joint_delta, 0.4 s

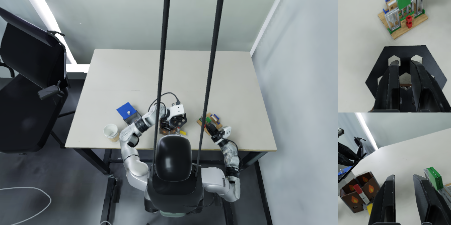R joints 2 -31 -12 -7 55 14 38, 304 -185 108, 84 55 5, 52 -76 -38, 18. L joints -78 36 -48 6 -31 48 -47, 334 -45 136, 20 -71 -67, -98 -10 -18, 12. Camera -163 33 1019, 51 -1 -86, 1 -100 2

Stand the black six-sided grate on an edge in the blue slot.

R521509518349729710345499 L683463606321495452765488
